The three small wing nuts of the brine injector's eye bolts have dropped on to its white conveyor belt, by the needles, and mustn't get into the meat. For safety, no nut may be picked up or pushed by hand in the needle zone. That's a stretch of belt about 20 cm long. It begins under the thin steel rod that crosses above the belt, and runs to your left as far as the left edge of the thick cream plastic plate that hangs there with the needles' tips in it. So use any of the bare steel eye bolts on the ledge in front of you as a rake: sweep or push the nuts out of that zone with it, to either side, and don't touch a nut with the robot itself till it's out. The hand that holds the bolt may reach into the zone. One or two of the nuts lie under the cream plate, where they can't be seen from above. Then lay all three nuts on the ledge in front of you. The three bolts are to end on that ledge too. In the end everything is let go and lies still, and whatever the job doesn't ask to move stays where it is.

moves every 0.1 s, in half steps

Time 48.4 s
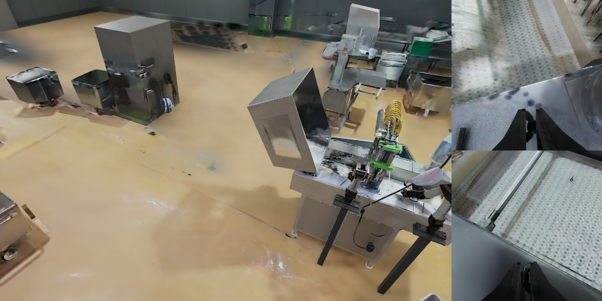C539 R891933627503566575600498498007 L809936674545575549571503430007

R492520464504504499500 L494502491519480493500
R498516486508504499500 L501502508520486492500
R504514500510506498500 L502504521519490493500
R506526500506506498500 L503506523517492493500
R508532493501506497500 L499508518514492497500
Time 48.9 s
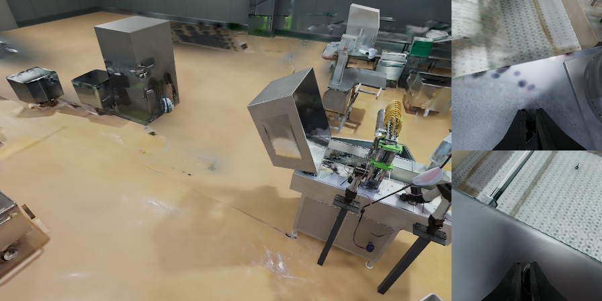C539 R890939624503566575600498499007 L809942671544573552574504433007

R507530491499506498500 L496514510508492499500
R508516493 L490514502504494500500
R508508493 L488514496501494502500
R508506488497504499525 L485512491498494505525
R507506486497504499525 L485512491496494506525
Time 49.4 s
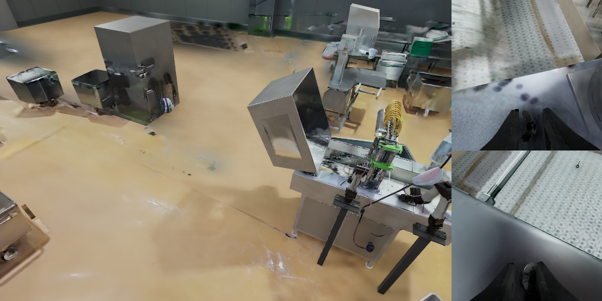C539 R890941624503565576600498498024 L810941673546569555574504433024

R507506486497504499515 L484512492496494506515
R507506486 L484512492496492506500
R508502482493504499500 L479510485493492509500
R507496475488504496500 L476508477487494512500
R506482472488504498500 L477498475487496510500
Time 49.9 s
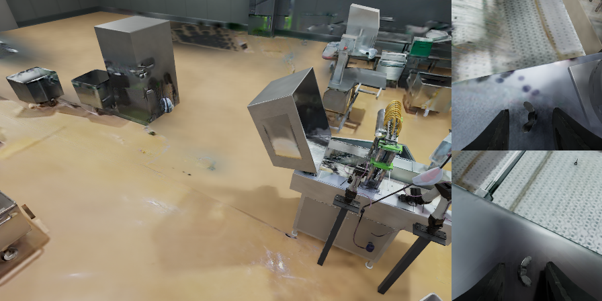C539 R890941623504566575600497497031 L808942672544571555575505434032

R506466472493502499500 L482486477488498507500
R501456482500502500500 L486472482493500505500
R500456489504500499500 L491458489
R499476492 L496446495
R500488494 L501436502505500496500
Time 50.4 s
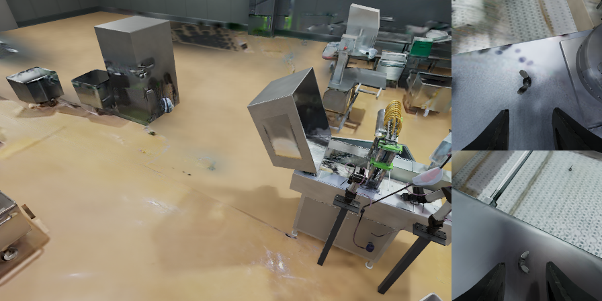C539 R891934620504566575600497496031 L804939666540577550575504434032

R500496496 L505430513510500494500
R499494498 L508428520514500492500
R498492501 L509444522514500492500
R498490501 L509456522512500493500
R501490502 L509464522510500494500
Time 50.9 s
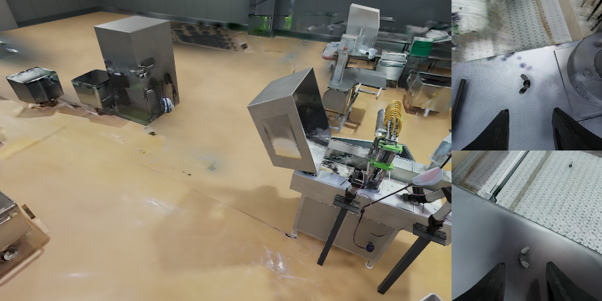C539 R891934620505567574600497497031 L804933666540576551576504435032

R501490502 L512462523512500493500
R501494502 L515460526514500492500
L516458528516502491500
L515462526514502492500
L510470520512502493500
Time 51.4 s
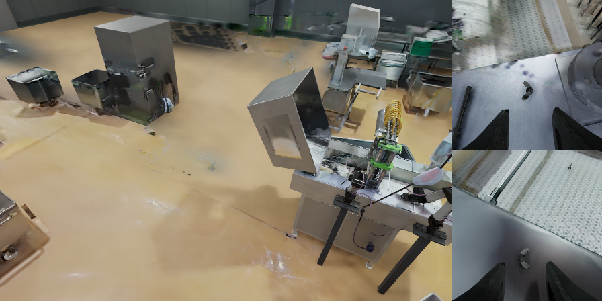C539 R891934620505566575600497496031 L804930668541574554576505435032

L509482511509502494500
L507490506
L504496500
hold
hold
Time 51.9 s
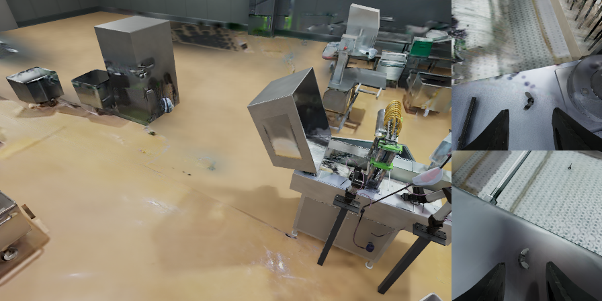C539 R891934620505566575600497496031 L805928669543571556576506435032

hold
hold
hold
R505494513499504503500
R510488526498508505500
R524474559501514508500
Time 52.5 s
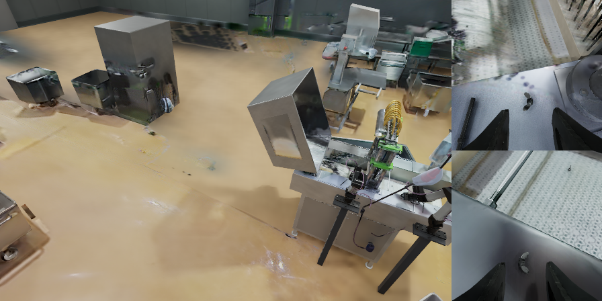C539 R891933621505566575600497496031 L805928669543571556575505435032

R539466586503520512500 L499504498
R560480616503526514500 L499504498
R573496632502528516500
R581526637502528514500
R586546638503526512500
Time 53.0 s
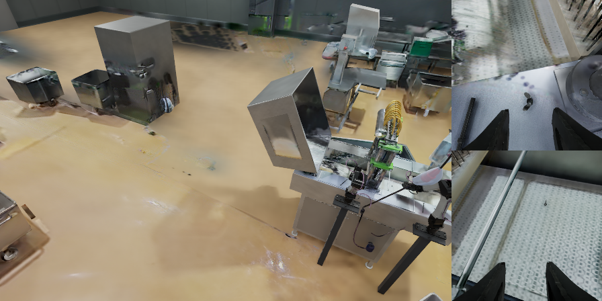C539 R906927647517562576597503476031 L805928669543571556575505435032

R580574629501524508500
R578590628502522506500
R568606621503518501500
R564616616503518497500
R551626605501516493500
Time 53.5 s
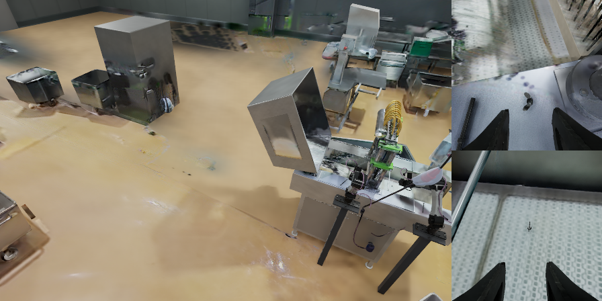C539 R920946673525563573594503465031 L805928669543571556575506435032

R541632596501514491500
R524626576501510491500
R512618562501508491500
R500596543500504494500
R495576535500502496500
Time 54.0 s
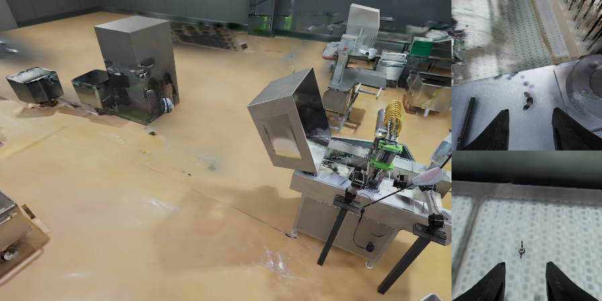C539 R925967687532562572592499460031 L805928669543571556575505435032

R490550519
R492536507
R496532495
R499534492
R499534492
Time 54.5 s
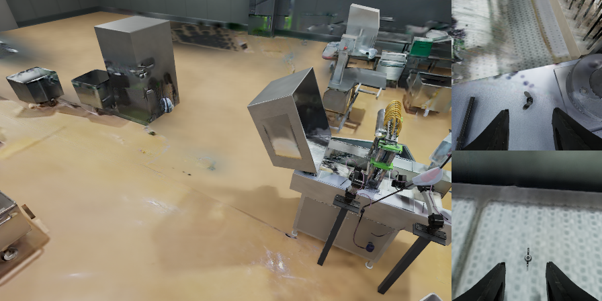C539 R924968690533560573592498460031 L805928669543571555575505435032

R497534493
R497530493
R498522494
R498506501
R498496505
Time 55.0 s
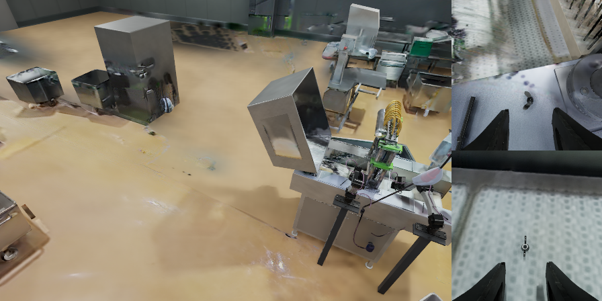C539 R924973688533563571592497460031 L805928669543571556575506435032

R499492507
R500494504
hold
hold
hold
R506508509499502498500
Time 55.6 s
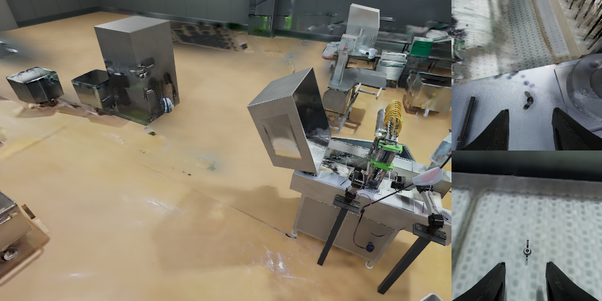C539 R924972689533561572592498460031 L805928669543571556575506435032

R509518518
R511528528
R513540523496502500500
R511546511494502500500
R509548501492502501500
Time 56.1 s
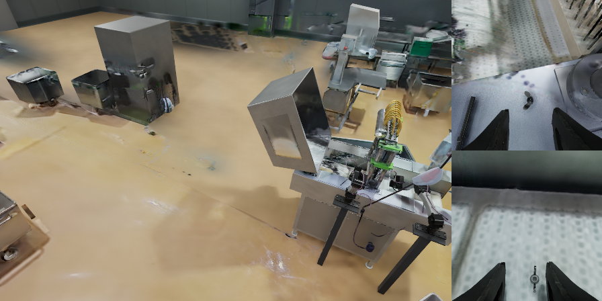C539 R925975696534558574591498459031 L805928669543571556575506435032

R508546493492502501500
R507542491494502500500
R506540489494502500500
R504538490494500500500
R506526493
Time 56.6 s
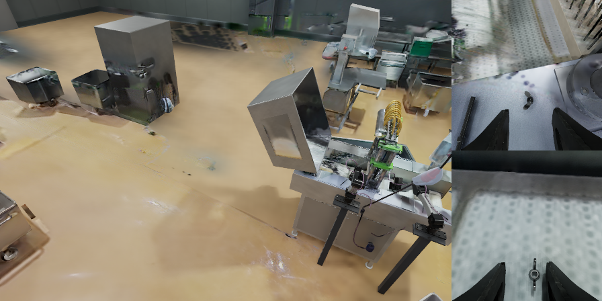C539 R925981696534559573591498459031 L805928669543571556575506435032

R504518494
R504518490
R504518490
R504518490494500500485
R503516490494500500485
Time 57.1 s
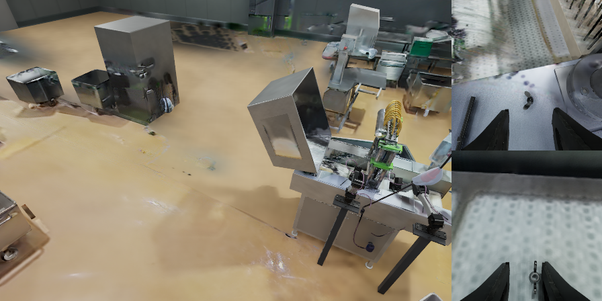C539 R925981696534558573591498459021 L805928669543571556575506435032

R503514490494500500481
R503514490494500500489
R503514490
R503514490
R503498490
R501482491
R497464482496500501500
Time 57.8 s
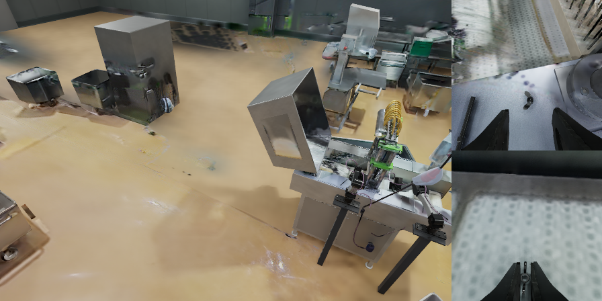C539 R925981696534559573591498459008 L805928669543571556575506435032

R491444471498502501500
R487438462496500501500
R483432468
R487430490
R493430509511500500500
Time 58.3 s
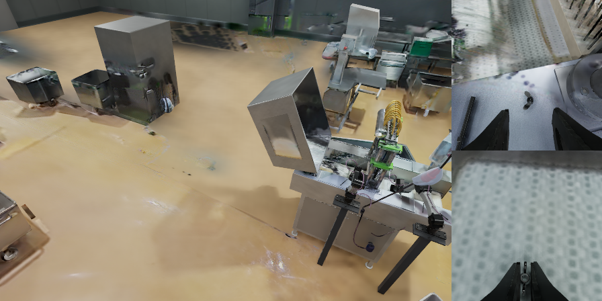C539 R924981685534565568591495459008 L805928669543571556575506435032

R495430526514502498500
R496430527514502498500
R496430527514502498500
R496430527514500498500
R495434526514500498500
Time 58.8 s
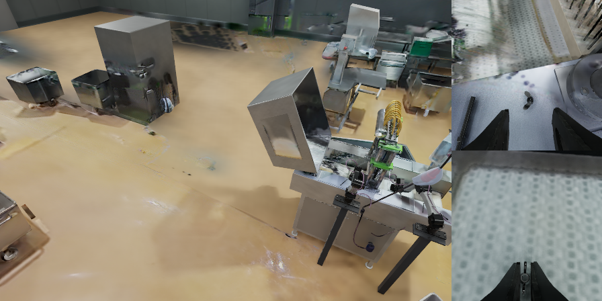C539 R924978686534564569591495459008 L805928669543571556575506435032

R498444522513500499500
R500466515509502501500
R500490504
R500508496
R500512496
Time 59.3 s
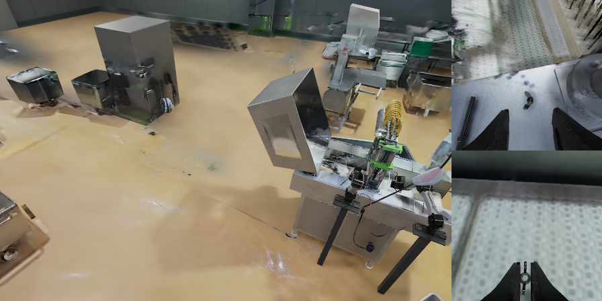C539 R923971689535560572591497458008 L805928669543571556575506435032

R500512496
R500512496
R500510496
R500510496
R500510496
R499510496
R499510496
R498496490499498503500
R498480486501496508500
R494446470504496511500
R491396471510494515500
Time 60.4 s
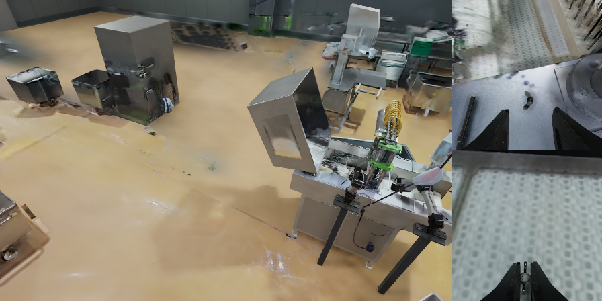C539 R922975682532566568591498459008 L805928669543571556575506435032

R482344471519492514500
R475318471525492514500
R455324453522488513500
R438344437517486510500
R420368420513480506500
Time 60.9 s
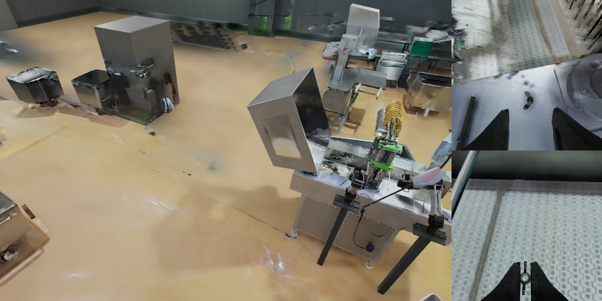C539 R916947668525563573593506463008 L805928669543571556575506435032

R403384414510476503500
R392400408508470499500
R390412404509468496500
R393438395507464491500
R393460390506460487500
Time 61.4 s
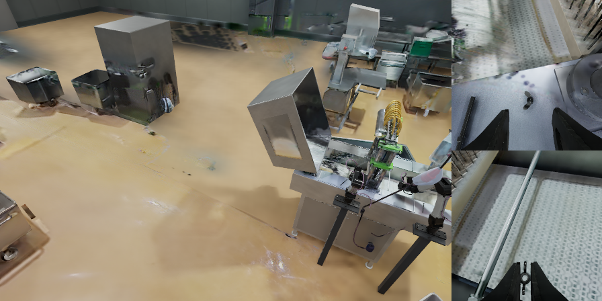C539 R894931646511561578598506482008 L805928669543571556575506435032

R410484400505462485500
R424498414507464484500
R447506439507472486500
R463510457509478490500
R479510485510486494500
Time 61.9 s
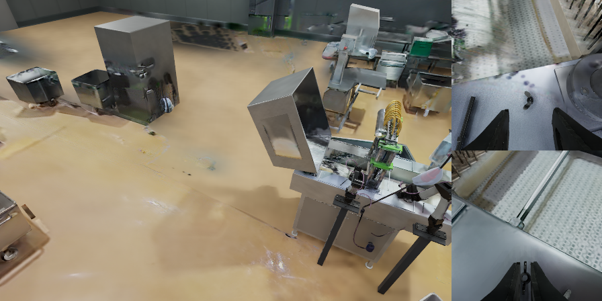C539 R881935630500563577600499501008 L805928669543571556575506435032

R489512500511492496500
R493516509510494498500
R496528506506496498500
R498532501501496497500
R497532499500496496500
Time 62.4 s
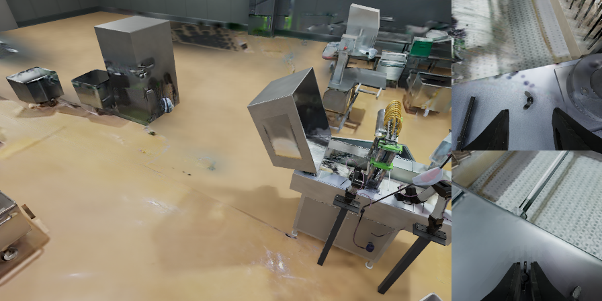C539 R880941628499562579600498503008 L805928669543571556575506435032

R498520501
R498510501
R499508496499496496524
R499508496499496496524
R499508496499496496515
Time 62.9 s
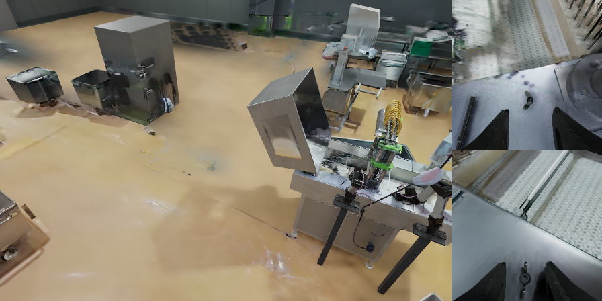C539 R880941629499560580600498503031 L805928669543571556575506435032

R499508496
R501502491494498496500
R502498484490498496500
R504482477488498496500
R503466471488498498500
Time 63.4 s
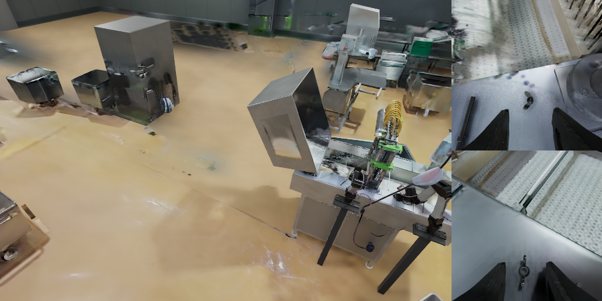C539 R881940627499563578600496504031 L805928669543571556575506435032

R502448473493500499500
R500440474
R498446479500500500500
R499450487503500501500
R501468493
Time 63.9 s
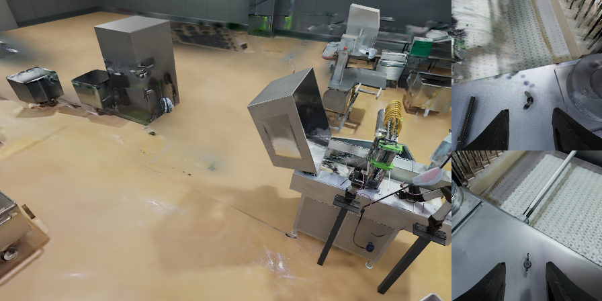C539 R880929625498561579600497505031 L805928669543571556575506435032

R502482495
R501488497
R500488500
R501486502
R499484503
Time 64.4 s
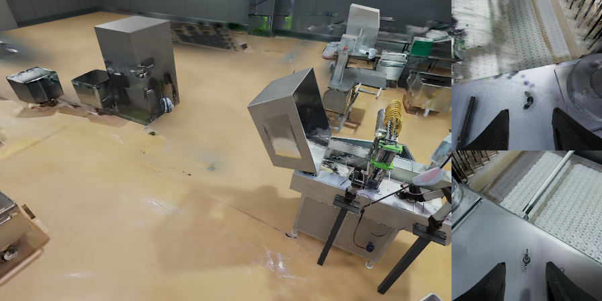C539 R880929624498562578600496505031 L805928669543571556575506435032

R500484504
R500486504
R500492504
R500494504
R500494504
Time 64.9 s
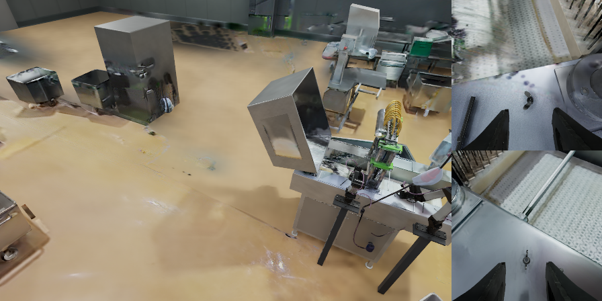C539 R880928624498562579600496505031 L805928669543571556575506435032

R500496504
R500496504
hold
hold
hold
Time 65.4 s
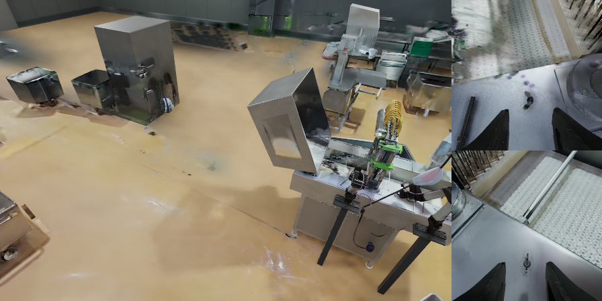C539 R880927624498561579600497505031 L805928669543571556575506435032

hold
hold
R503500486496500500516
R506498472490502497516
R507482458492502497534
R506472450493500499527
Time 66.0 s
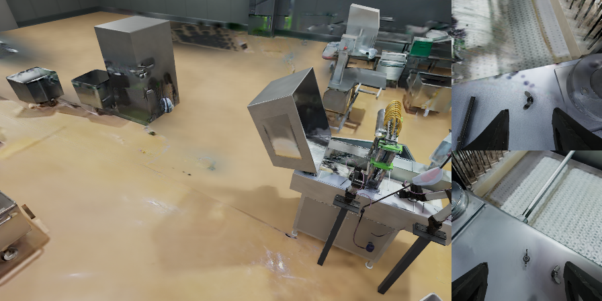C539 R880923622499561579600497504066 L805928669543571556575506435032

R504470457496500500530
R503476464497500499516
R501502471493500499508
R500516478490500497500
R502522484490500497500
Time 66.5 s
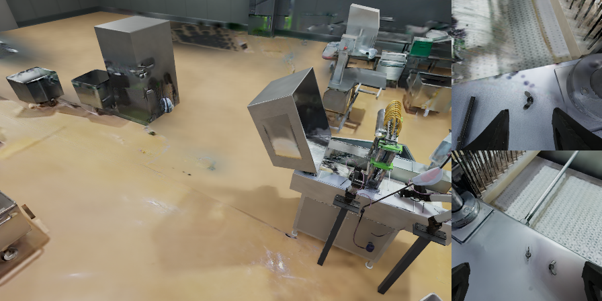C539 R880916618498559581600498504089 L805928669543571556576506435032

R502520488493500499500
R503516490
R501514493
R501514493
R501514493
R501512493
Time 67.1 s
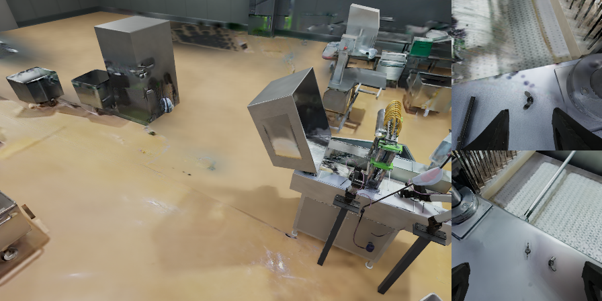C539 R881918617498560580600497504089 L805928669543571556576506435032

R500510496
R501504497
hold
hold
hold
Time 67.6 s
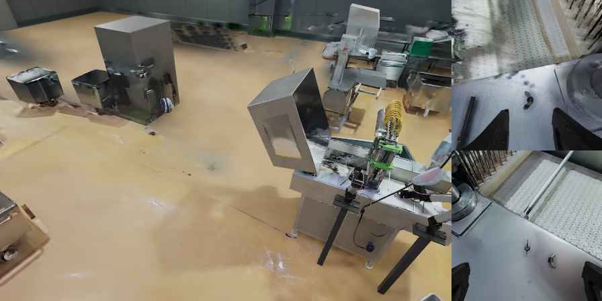C539 R881918617498561579600497504089 L805928669543571556576506435032

hold
hold
hold
hold
hold
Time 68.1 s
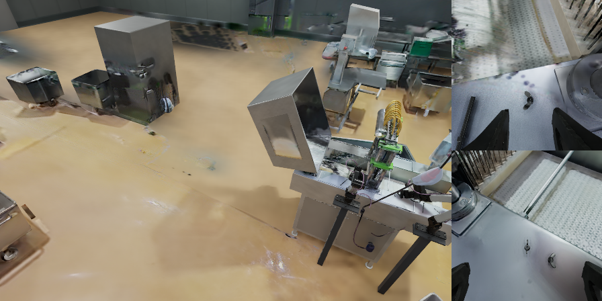C539 R881918617499561579600497504089 L805928669543571556576506435032

hold
hold
hold
hold
